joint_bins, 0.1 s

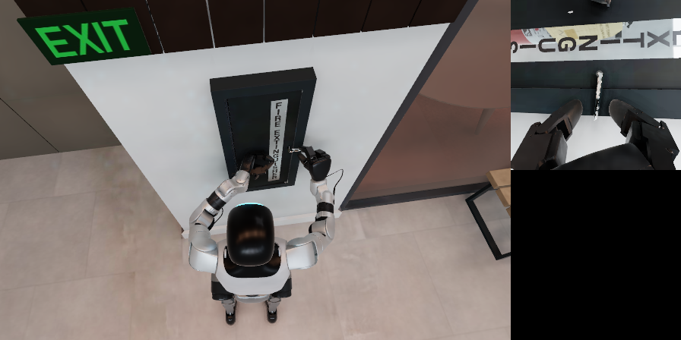R joints -33 -35 8 44 -42 -36 -61, 404 -187 991, 82 56 -13, 13 4 99, 30, tips -12 67 133, -13 106 128, -48 46 59. L joints -51 18 -35 0 -53 41 38, 358 -78 991, 6 -99 -11, 100 6 -1, 0, tips -1 80 121, 0 85 127, 45 45 60. Camera -199 -20 1946, 48 1 -87, -2 -100 -2

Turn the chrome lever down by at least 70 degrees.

125 129 129 132 127 127 127 54 128 129 128 128 128 128 128 128 128 128 128 128 128 128 128 128 0 128 128 128 128 128 128 128 128 128
